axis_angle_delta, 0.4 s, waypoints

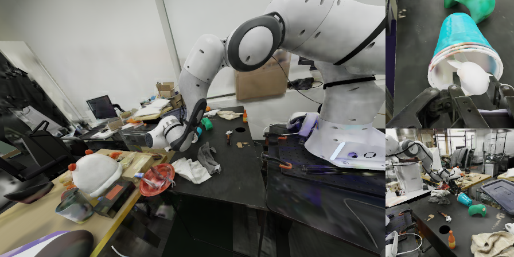R 653 35 57, 2 -85 -53, -100 -4 4, 35. Camera 227 539 463, 54 -70 -46, -84 -50 -22

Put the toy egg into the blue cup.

position: 0.4 -2.6 -1.3; rotation: -0.03 -0.96 0.26 1.8; gripper: 0.0
